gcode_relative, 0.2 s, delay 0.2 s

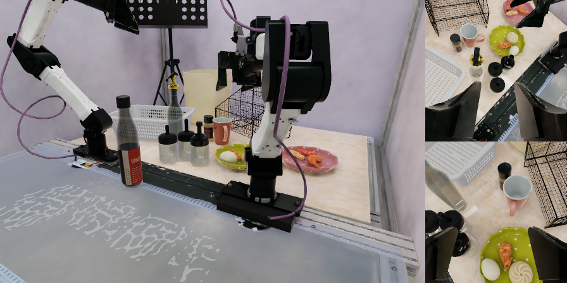R 223 -106 258, 54 77 -34, 80 -59 -9, 86. L 98 166 438, 59 -73 -35, -72 -67 18, 41. Camera -565 -474 383, 82 45 -34, 48 -87 0

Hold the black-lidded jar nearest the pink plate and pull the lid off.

T1 G91 G1 X-14.2 Y-4.0 Z-29.7 A-0.7 B-2.0 C8.3 S86.4
T2 G91 G1 X8.4 Y-33.9 Z-34.6 A4.4 B0.6 C-1.9 S39.6
